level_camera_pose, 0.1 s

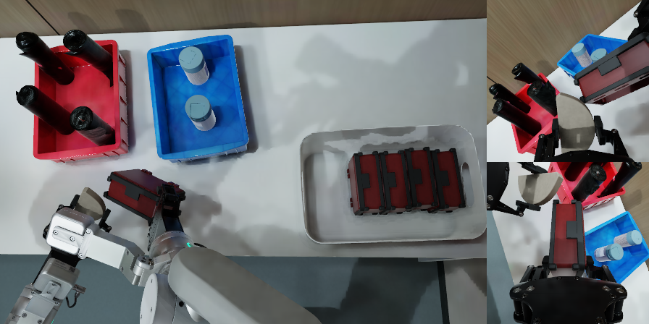R -190 646 96, -37 77 51, 34 -41 85, 46. L -316 676 96, 25 32 91, 82 43 -38, 45. Camera 861, -9 96 25, 100 9 0
R452662274463577551534459585046 L421669274525532591582543462045

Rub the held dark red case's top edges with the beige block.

R452662274463577551533459585041 L420669273525532591582543462041
